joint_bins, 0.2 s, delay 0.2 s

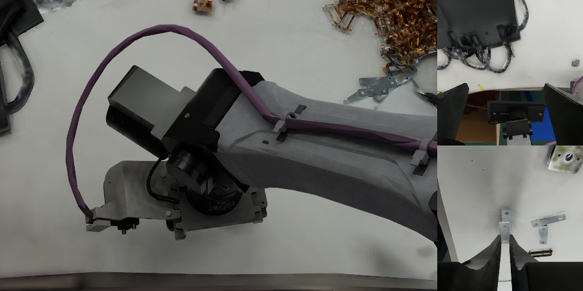R joints 57 105 66 -49 -5 -42, 173 -16 25, -5 7 -100, 99 16 -4, 9. L joints 12 86 110 -88 5 9, 270 305 306, 44 0 -90, 2 -100 1, 87. Camera 0 -2 703, 35 2 -94, 0 -100 -2

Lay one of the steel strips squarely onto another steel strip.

128 129 129 128 128 128 0 128 128 128 128 128 128 255
